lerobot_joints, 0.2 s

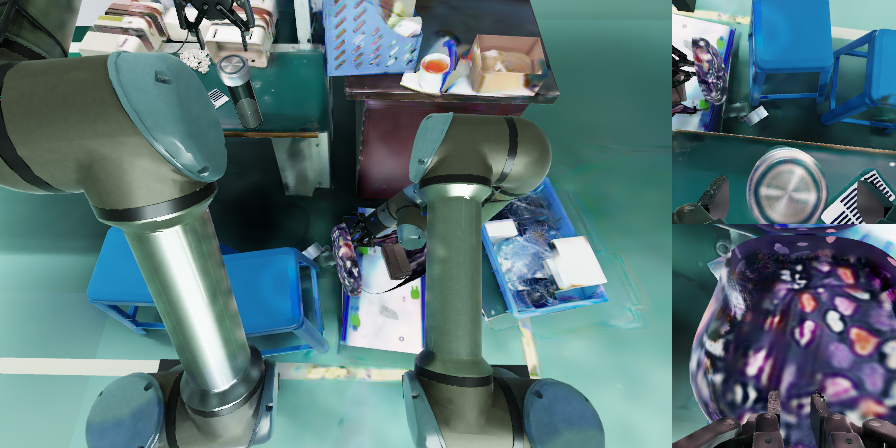R joints 87 -16 103 -162 -53 -112, 486 -34 454, -18 61 -77, -96 -27 1, 24. L joints -83 -128 -50 -102 92 2, 715 267 1035, -18 3 -98, -9 99 4, 88. Camera 71 7 1531, 40 1 -91, 1 -100 -1
{"right_j1.pos": 87.1, "right_j2.pos": -16.4, "right_j3.pos": 102.7, "right_j4.pos": -162.2, "right_j5.pos": -52.7, "right_j6.pos": -112.4, "right_grip.pos": 27, "left_j1.pos": -82.8, "left_j2.pos": -127.9, "left_j3.pos": -49.6, "left_j4.pos": -102.5, "left_j5.pos": 92.3, "left_j6.pos": 1.6, "left_grip.pos": 100}

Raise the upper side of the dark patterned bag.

{"right_j1.pos": 87.1, "right_j2.pos": -16.4, "right_j3.pos": 102.8, "right_j4.pos": -162.2, "right_j5.pos": -52.7, "right_j6.pos": -112.4, "right_grip.pos": 27, "left_j1.pos": -82.8, "left_j2.pos": -127.9, "left_j3.pos": -49.6, "left_j4.pos": -102.5, "left_j5.pos": 92.3, "left_j6.pos": 1.6, "left_grip.pos": 100}
